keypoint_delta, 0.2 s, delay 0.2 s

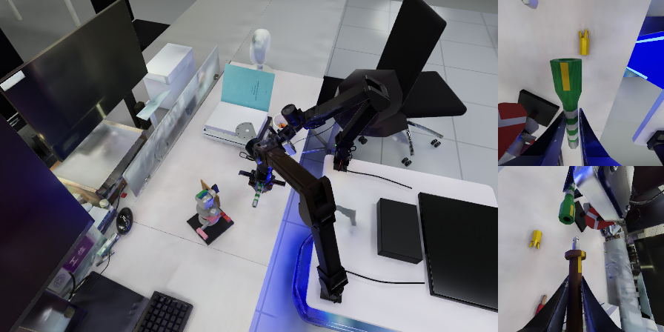R 77 899 779, -72 45 -52, -59 -80 13, 18. L 40 909 599, -11 99 -1, 96 10 -26, 18. Camera 1023, 0 79 62, 100 0 0

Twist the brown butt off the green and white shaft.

R508477549471489537492518537 L490529485498498522531504502
